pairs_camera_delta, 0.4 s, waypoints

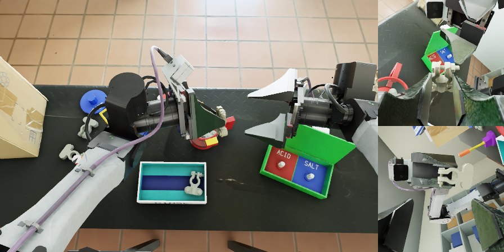R 133 -26 510, -94 -16 30, 6 80 60, 86. L 59 -19 530, 96 -21 21, 29 50 -82, 29. Camera 702, 0 -38 -93

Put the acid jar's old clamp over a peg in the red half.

R: position x=-2 y=+3 z=-5 rotation rx=+0.2 ry=-1.3 rz=-0.3 grip=-1 | L: position x=+6 y=-12 z=-25 rotation rx=+7.1 ry=+4.9 rz=+0.0 grip=-29
